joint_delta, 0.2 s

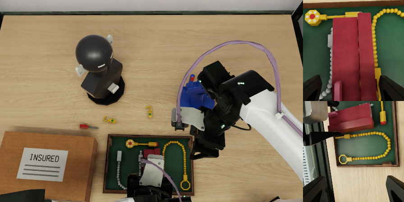R joints 27 89 74 -78 -27 -53, 194 -119 165, -24 38 -89, 94 -13 -31, 71. L joints -84 101 61 -43 -35 -79, 124 -5 62, 58 -4 -81, -8 -100 -1, 68. Camera 6 -1 871, 40 -1 -92, -1 -100 1

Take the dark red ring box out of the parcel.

R500500500500501500499 L500515498516504481501
